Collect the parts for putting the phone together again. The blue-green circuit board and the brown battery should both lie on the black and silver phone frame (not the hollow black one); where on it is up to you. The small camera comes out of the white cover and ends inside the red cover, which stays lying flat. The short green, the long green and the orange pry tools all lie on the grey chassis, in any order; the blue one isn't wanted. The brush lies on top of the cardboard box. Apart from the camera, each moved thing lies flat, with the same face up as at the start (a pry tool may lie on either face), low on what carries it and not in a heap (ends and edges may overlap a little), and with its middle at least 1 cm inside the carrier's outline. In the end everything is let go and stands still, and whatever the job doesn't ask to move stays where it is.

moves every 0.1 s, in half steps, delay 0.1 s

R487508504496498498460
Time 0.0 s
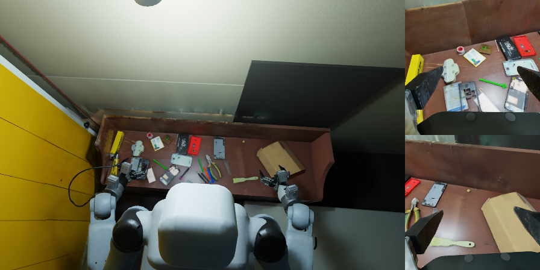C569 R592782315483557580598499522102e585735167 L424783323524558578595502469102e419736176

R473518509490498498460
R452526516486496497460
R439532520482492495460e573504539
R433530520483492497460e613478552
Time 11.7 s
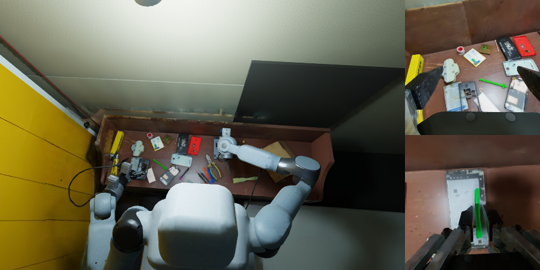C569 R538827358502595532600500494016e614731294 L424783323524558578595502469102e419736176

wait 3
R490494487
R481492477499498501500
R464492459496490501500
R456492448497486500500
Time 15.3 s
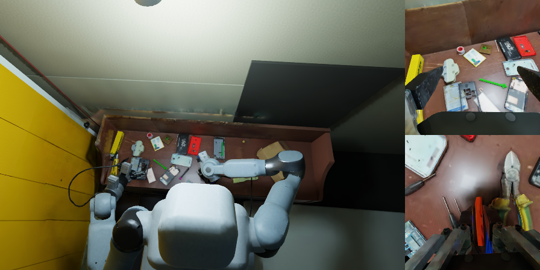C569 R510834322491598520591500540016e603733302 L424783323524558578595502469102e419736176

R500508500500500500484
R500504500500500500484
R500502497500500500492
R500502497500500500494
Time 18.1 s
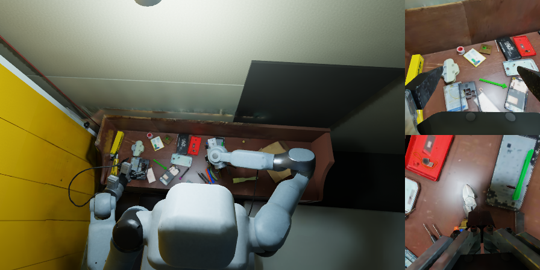C569 R521825338494597523597500525000e609724302 L424783323524558578595502469102e419736176

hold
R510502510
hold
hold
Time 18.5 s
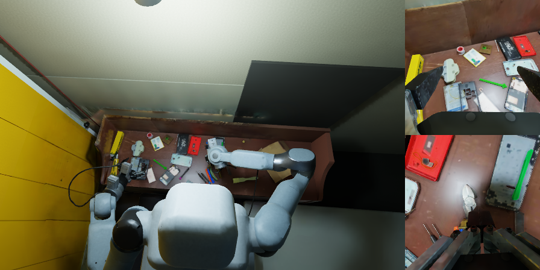C569 R521825337494597522597500525000e609724302 L424783323524558578595502469102e419736176

hold
R496502484500498500526
R491502467500496500526
R487502443497492500520
R486504430496492498506
R488502435499492499500
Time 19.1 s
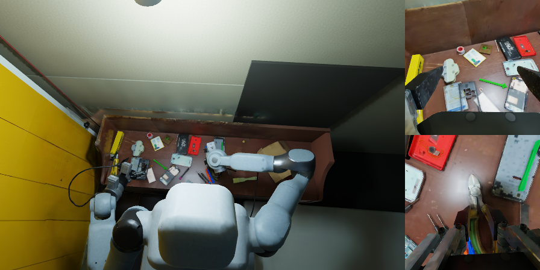C569 R519825331494597522596500527025e609725301 L424783323524558578595502469102e419736176

R488502453497494500500
R490506460497496500500
R492510469
R491512464500496500500
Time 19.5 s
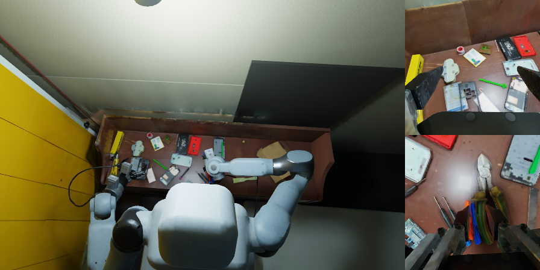C569 R517825322494598521595500530026e609727301 L424783323524558578595502469102e419736176

R495508472499496499500
R496508476
R495506483499496501500
R496506484
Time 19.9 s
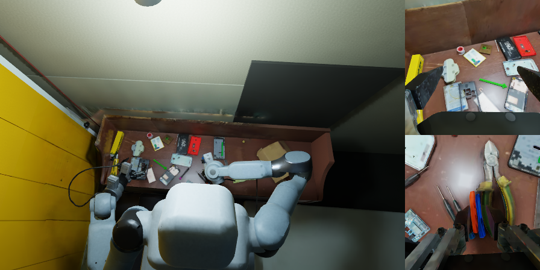C569 R516827318493598521595500532026e608729301 L424783323524558578595502469102e419736176

R499508487e494492508
R499512487e491492511
R499512490
R499508493
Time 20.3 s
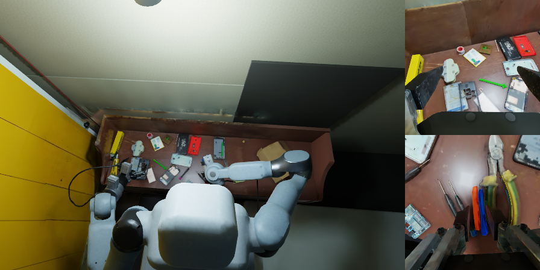C569 R516828316493598520594500533026e608728301 L424783323524558578595502469102e419736176

R500504497
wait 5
R496504507500500500491
R493506513500502500491
R491508517500504500494
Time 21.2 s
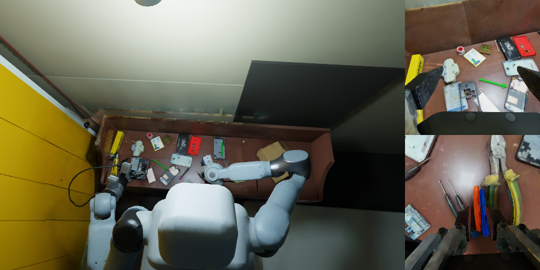C569 R515830316493598520594500533021e607728302 L424783323524558578595502469102e419736176

R490508518
R491506517
R494504511
R496506507
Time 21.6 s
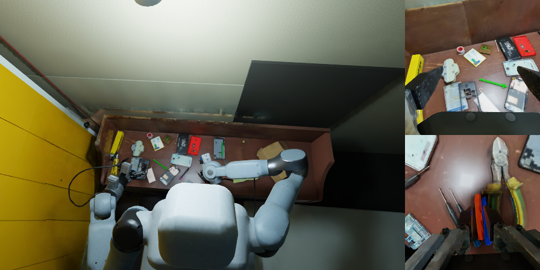C569 R514831319493598520595500532018e605729303 L424783323524558578595502469102e419736176

R494510506500502500500e488498511
R496510507e488498511
R500510506
R503508503
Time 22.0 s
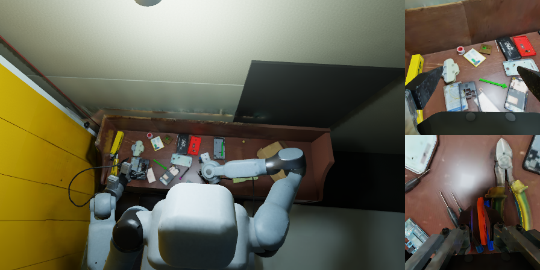C569 R512833320493598520595500531018e603729304 L424783323524558578595502469102e419736176

R500504500
R500502500
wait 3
R501504499
R501506499
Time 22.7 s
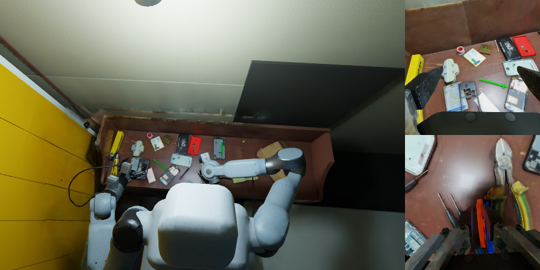C569 R512834320493598521595500531018e603729304 L424783323524558578595502469102e419736176

R501508499
R500506500
R497506500
R497506500
